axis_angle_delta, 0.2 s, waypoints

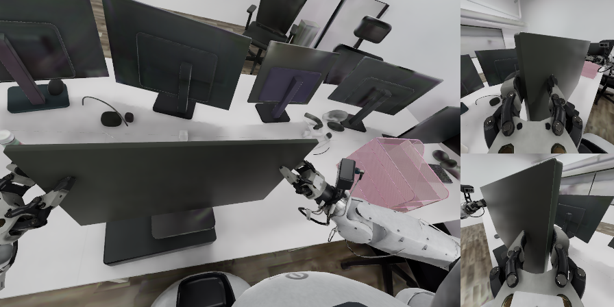R 373 -105 420, 63 75 19, 77 -64 -2, 46. L 344 372 448, 69 -68 25, -70 -71 1, 43. Camera 151 197 807, 52 -31 -80, -17 -95 26

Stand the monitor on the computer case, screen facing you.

right position: -0.5 3.0 1.0; rotation: 0.29 -0.94 0.16 1.8; gripper: 2.0
left position: -0.7 2.1 0.9; rotation: -0.13 -0.41 -0.90 3.3; gripper: 0.6
